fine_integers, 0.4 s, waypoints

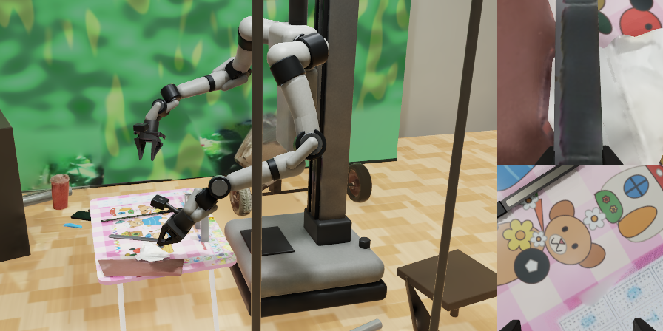R 516 -223 178, 22 45 -86, 89 -45 0, 42. L 511 232 68, 62 -31 -72, -46 -89 -1, 18. Base. Camera 623 1759 857, -22 -91 -34, -97 24 0
51581,-22281,17776,-23766,-14651,-6393,4211,51096,23151,6761,26858,-6578,10836,1816,0,0,0

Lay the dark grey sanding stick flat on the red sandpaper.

51581,-22281,17776,-23733,-14651,-6396,4350,51219,26295,5464,27869,-4438,11061,0,0,0,9
